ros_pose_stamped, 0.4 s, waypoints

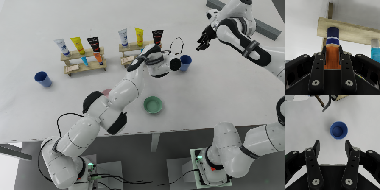R 574 -356 281, 12 32 -94, 94 -33 0, 56. L 679 -141 100, 74 16 -65, -27 96 -8, 25. Camera -150 1 1143, 45 -1 -89, -7 -100 -2
right_pose: {position: {x: 0.5740, y: -0.3565, z: 0.2811}, orientation: {x: -0.804, y: -0.569, z: -0.143, w: 0.100}}
right_gripper: {position: 0.0556}
left_pose: {position: {x: 0.6789, y: -0.1408, z: 0.0999}, orientation: {x: -0.143, y: 0.897, z: 0.021, w: 0.418}}
left_gripper: {position: 0.0246}

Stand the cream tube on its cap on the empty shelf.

right_pose: {position: {x: 0.5741, y: -0.3557, z: 0.2813}, orientation: {x: -0.803, y: -0.570, z: -0.144, w: 0.100}}
right_gripper: {position: 0.0561}
left_pose: {position: {x: 0.6853, y: -0.1352, z: 0.0999}, orientation: {x: -0.141, y: 0.889, z: 0.026, w: 0.435}}
left_gripper: {position: 0.0001}
